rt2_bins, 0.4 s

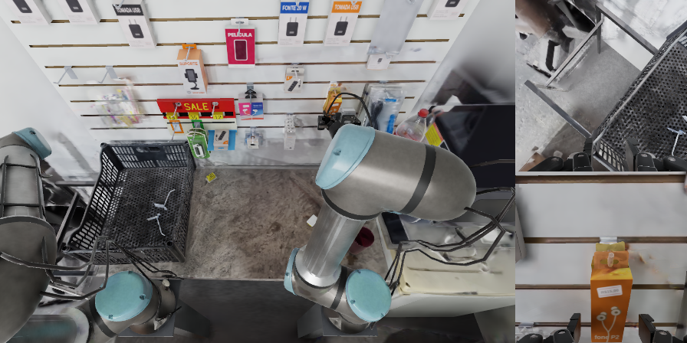R 591 -301 449, 94 -1 -33, -1 -100 1, 62. L 271 678 421, 7 6 -100, 64 -77 0, 37. Camera -128 -32 1162, 55 0 -83, 0 -100 0

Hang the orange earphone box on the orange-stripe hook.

0 132 128 128 127 129 127 76 128 128 128 128 128 128 149
